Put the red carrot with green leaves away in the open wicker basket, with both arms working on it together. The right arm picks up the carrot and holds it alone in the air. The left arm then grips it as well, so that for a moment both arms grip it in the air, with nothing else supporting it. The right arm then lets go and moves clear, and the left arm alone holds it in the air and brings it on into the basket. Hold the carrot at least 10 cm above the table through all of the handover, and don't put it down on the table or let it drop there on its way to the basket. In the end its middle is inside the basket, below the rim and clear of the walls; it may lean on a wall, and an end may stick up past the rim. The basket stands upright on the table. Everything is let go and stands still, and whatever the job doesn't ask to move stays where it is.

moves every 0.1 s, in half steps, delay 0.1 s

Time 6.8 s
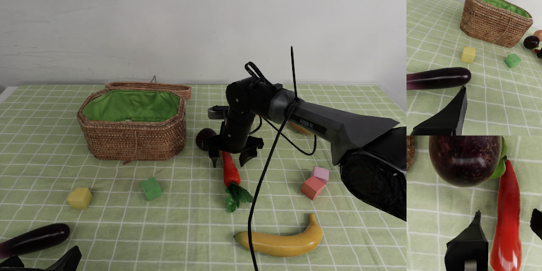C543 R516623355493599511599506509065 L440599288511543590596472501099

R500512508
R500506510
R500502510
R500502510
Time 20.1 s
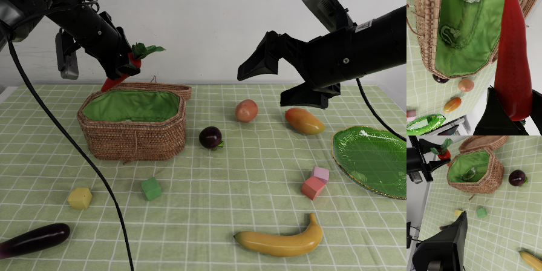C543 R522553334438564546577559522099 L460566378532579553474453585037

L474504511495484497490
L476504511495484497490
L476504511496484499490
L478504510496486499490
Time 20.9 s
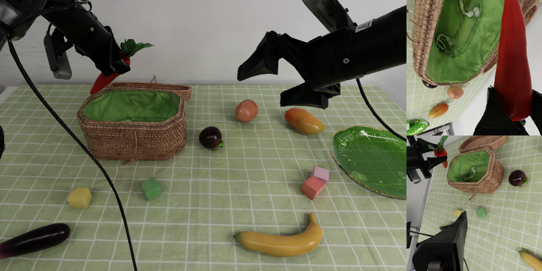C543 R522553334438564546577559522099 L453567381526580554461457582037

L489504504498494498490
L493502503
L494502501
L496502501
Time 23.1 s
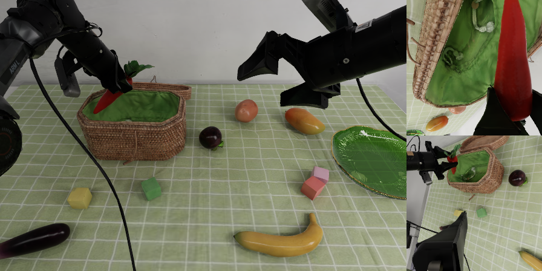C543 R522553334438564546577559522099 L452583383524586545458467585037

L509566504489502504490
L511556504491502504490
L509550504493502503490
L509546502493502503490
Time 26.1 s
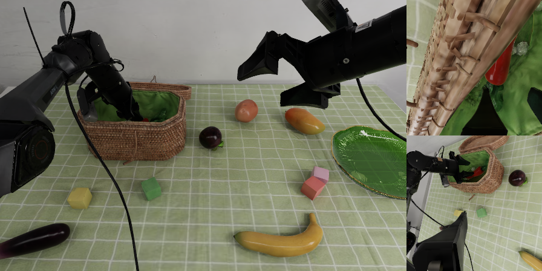C543 R522553334438564546577559522099 L454605384522592532459479589050

hold
L500488500504500499500
L498478498
L495444497512500498500
L493408495518500497500
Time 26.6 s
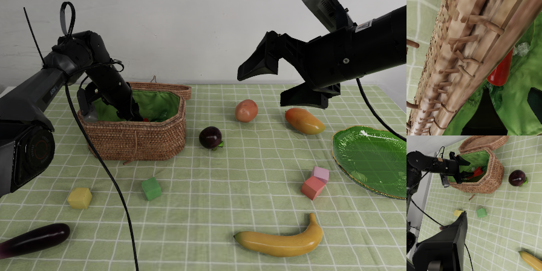C543 R522553334438564546577559522099 L454605384522592532459479589050

L489374486522500496500
L488356480524500496500
L486362458522500496540
L486374437518500497540
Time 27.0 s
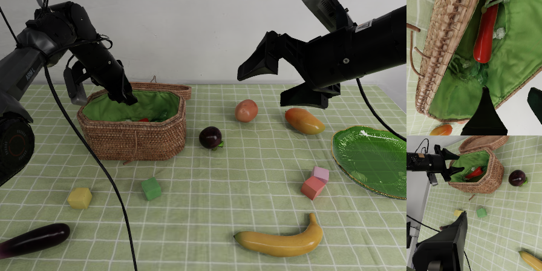C543 R522553334438564546577559522099 L453586382522588542459469586057

L491406441511500496534
L494432454509500496515
L497464474506500497505
L498482488
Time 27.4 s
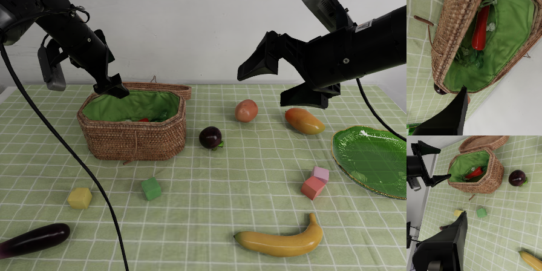C543 R522553334438564546577559522099 L451572373523585547459465584098

L499488496
L500490498
L500490498
L500490498
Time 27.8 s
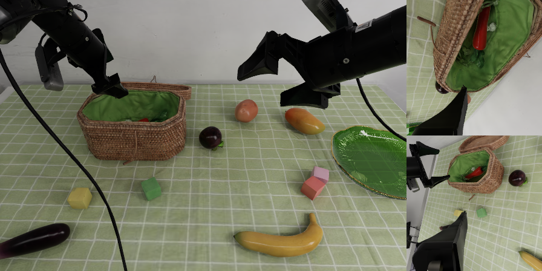C543 R522553334438564546577559522099 L451571373523585547459465584098

L500490500
L500492500
L500496502
hold
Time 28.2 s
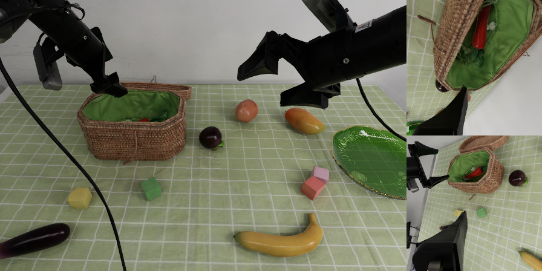C543 R522553334438564546577559522099 L451570372524585547459464584098

hold
hold
hold
hold
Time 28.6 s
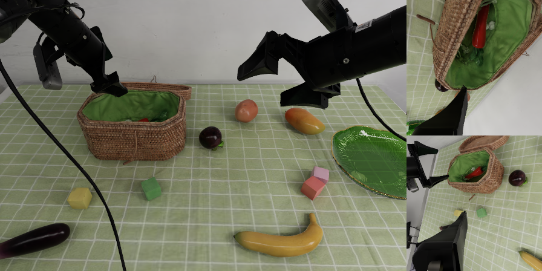C543 R522553334438564546577559522099 L451570372524585548459464584098

hold
hold
hold
hold
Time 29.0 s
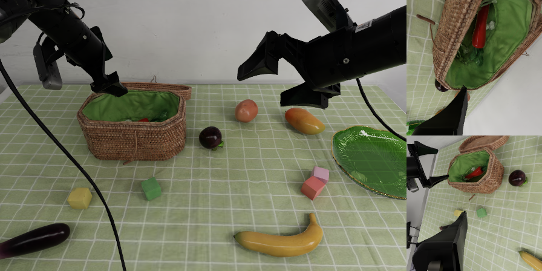C543 R522553334438564546577559522099 L451570372524585548459464584098

hold
hold
hold
hold
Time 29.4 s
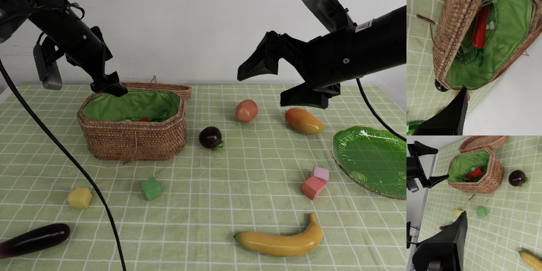C543 R522553334438564546577559522099 L451570373524585548459464584098

done
